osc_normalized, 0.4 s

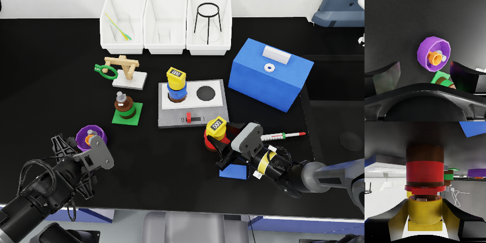R 295 -56 87, 64 72 -25, -75 66 -1, 52. L 205 306 98, 56 22 -80, 69 42 60, 78. Camera -9 4 697, 48 6 -87, 4 -100 -4

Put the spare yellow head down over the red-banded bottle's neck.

[-0.001, -0.002, -0.032, 0.001, 0.001, 0.002, 0.74, 0.000, 0.000, 0.000, 0.000, 0.000, 0.000, -0.84]
